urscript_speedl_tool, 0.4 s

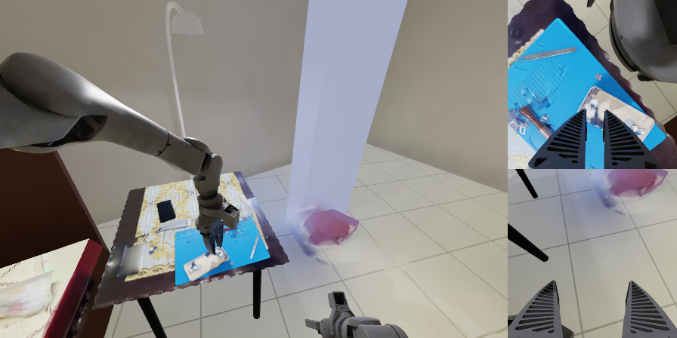R 259 861 374, 0 88 47, 100 1 -1, 119. L -134 602 495, 0 100 0, -43 0 -90, 30. Base. Camera 644, 0 49 87, 100 0 0

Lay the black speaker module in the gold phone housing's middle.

speedl(in_tool([0.000, 0.000, 0.000, 0.00, 0.00, 0.00]), a=5) # right
rq_move(2) # right
speedl(in_tool([-0.004, -0.003, -0.063, 0.01, -0.01, 0.00]), a=5) # left
rq_move(173) # left
set_base([0.000, 0.000, 0.000])
